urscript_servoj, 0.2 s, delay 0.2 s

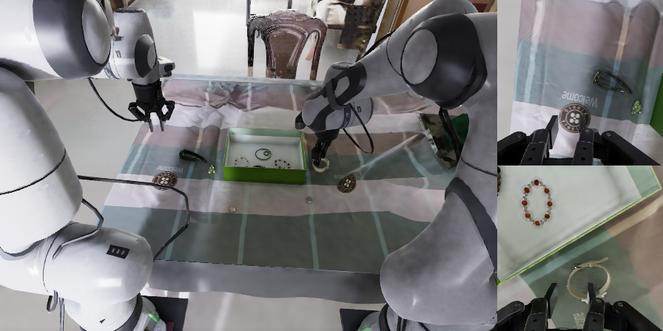R joints 5 23 6 -124 -5 148 -45, 559 -194 57, 2 0 -100, 86 -50 2, 40. L joints -4 6 9 -127 -1 133 -6, 538 345 179, 0 0 -100, 16 -99 0, 30. Camera -214 24 800, 70 2 -72, 6 -100 2
servoj([0.0826, 0.4052, 0.1109, -2.1657, -0.0940, 2.5791, -0.7903]) # right
rq_move(141) # right
servoj([-0.0739, 0.1098, 0.1492, -2.2129, -0.0120, 2.3126, -0.0995]) # left
rq_move(169) # left

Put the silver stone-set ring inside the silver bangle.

servoj([0.1304, 0.1918, 0.1074, -2.3307, -0.0314, 2.5096, -0.4172]) # right
rq_move(142) # right
rq_move(168) # left
